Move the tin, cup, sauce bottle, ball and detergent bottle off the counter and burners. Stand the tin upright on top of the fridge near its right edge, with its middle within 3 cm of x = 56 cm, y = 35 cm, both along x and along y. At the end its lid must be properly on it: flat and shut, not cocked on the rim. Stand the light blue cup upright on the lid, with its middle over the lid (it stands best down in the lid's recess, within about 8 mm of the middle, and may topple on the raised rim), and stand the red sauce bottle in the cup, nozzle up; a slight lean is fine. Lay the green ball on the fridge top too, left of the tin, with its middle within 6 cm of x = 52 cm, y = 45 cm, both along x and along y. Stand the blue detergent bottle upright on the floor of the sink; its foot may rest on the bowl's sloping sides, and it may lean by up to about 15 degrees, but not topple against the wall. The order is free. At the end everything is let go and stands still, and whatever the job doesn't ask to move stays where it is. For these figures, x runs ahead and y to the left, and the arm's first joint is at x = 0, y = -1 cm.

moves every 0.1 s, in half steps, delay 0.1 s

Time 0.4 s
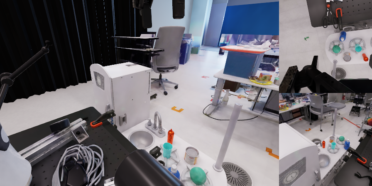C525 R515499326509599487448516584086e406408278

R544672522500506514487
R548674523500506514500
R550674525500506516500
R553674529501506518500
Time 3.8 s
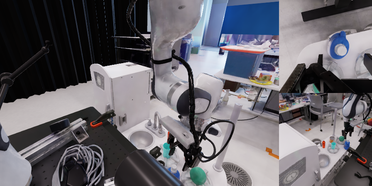C525 R540617343477597488453500588072e497456325

R483598494
R487592494
R493572495
R500552498
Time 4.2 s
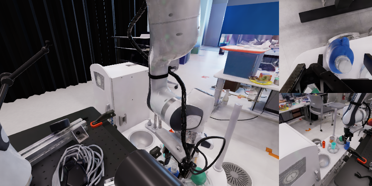C525 R536631342477596488453500588072e500465327

R504528501
R506514501
R507504503
R506500501
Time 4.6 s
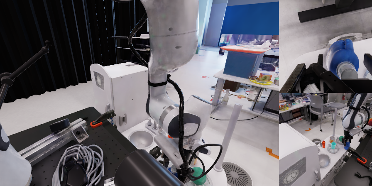C525 R536635342477596488452500588072e501469327

R504500501
hold
R502502500500500500460
R500502498498500500460
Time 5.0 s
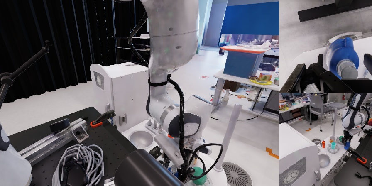C525 R536635342477597488452500588069e501470327

R500502498498500500460
R500502498498500500460
R500502498498500500460
R500500498498500500460
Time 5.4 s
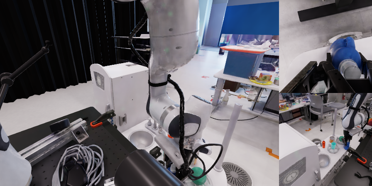C525 R536635342477597488452500588046e501470327

R500500498498500500460
R485476492498500500460
R472452486
R466414503498506500490
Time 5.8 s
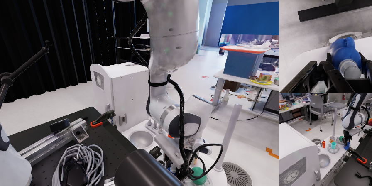C525 R536635342477597488453500588046e501469327

R464376519500508500490
R454348557500516500490
R438332586500522502490
R419336609499530504490
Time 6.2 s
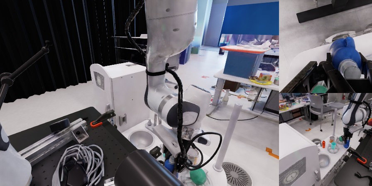C525 R534624347478597490458500591046e497460328

R408348618499534504490
R407370628499538504490
R412388632498540502490
R419416637496540503490
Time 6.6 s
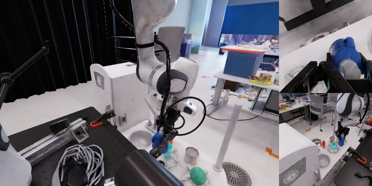C525 R524604371476597495477499597046e487445333

R423438642496542503490
R426478644497540505490
R430512647499540504490
R444562631499538504490
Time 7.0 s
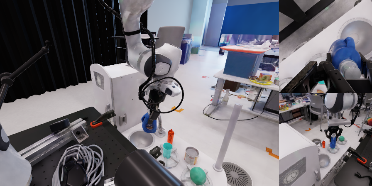C525 R514598391475597499495499600046e480443340

R456608615499536504490
R474650589498530502490
R490678570500524500490
R501682548502516500490
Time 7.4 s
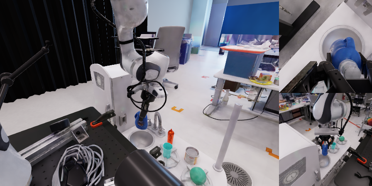C525 R506610407473596502512501599046e479454349

R507674535502510498490
R512648527504506497490
R514624524
R513590522
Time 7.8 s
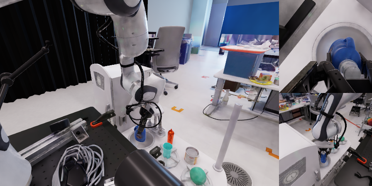C525 R505637409473596502517502599046e481477355

R511566523
R511538521
R509518519
R506504515
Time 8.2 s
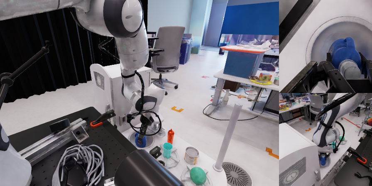C525 R505645410473596503518502598046e482487355

R504498512
R501496510
R501496506
hold
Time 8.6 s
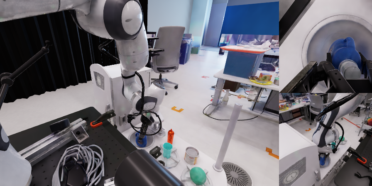C525 R506646412474596504518501598046e481488355

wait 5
R500508498
R502516500
R502518500
R504520501
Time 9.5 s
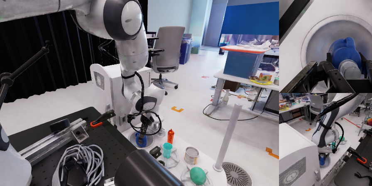C525 R506646412474597504518500598046e481489355

R505516503
R507512503
R507510503
R507508503
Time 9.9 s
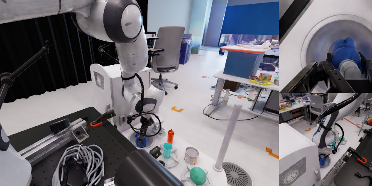C525 R506648412474597504518500598046e481490355

R507506503500498500514
R507506503500498500507
R505506503500498500508
R502504500
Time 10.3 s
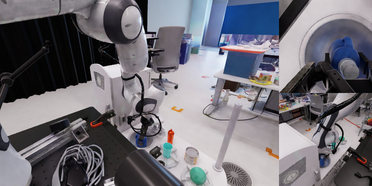C525 R507648413475597505518500598052e481491355

R500504498500498500535
R499502496498500502534
R500500498498500502532
R500498498498500502523
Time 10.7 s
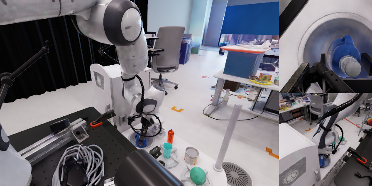C525 R507649413475597505517500599068e481492355

R499498496498500502515
R499498496498500502505
R499498496
hold
